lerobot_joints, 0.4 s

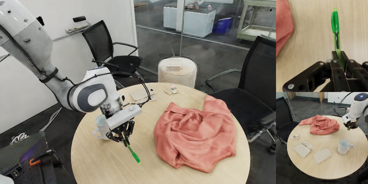R joints 20 24 -25 -136 -27 159 -71, 504 -95 131, 4 -33 -94, -100 -2 -4, 10. Camera 342 -535 745, 39 70 -60, 83 -54 -9
{"j1.pos": 19.5, "j2.pos": 23.7, "j3.pos": -25.4, "j4.pos": -136.2, "j5.pos": -26.8, "j6.pos": 159.4, "j7.pos": -70.5, "grip.pos": 12}

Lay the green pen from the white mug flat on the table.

{"j1.pos": 25.1, "j2.pos": 38.0, "j3.pos": -32.4, "j4.pos": -130.1, "j5.pos": -35.2, "j6.pos": 166.0, "j7.pos": -63.9, "grip.pos": 0}
